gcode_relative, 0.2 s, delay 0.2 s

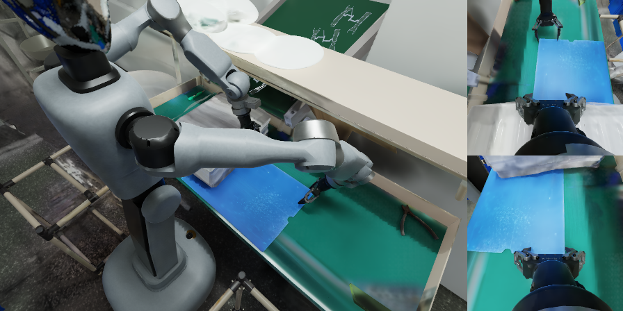R 478 -423 5, -10 39 -92, 99 7 -8, 102. L 459 -135 115, 3 -34 -94, -100 -8 0, 102. Camera -159 -593 912, 49 45 -75, 69 -72 1

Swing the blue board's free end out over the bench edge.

T1 G91 G1 X-5.0 Y-0.4 Z-0.9
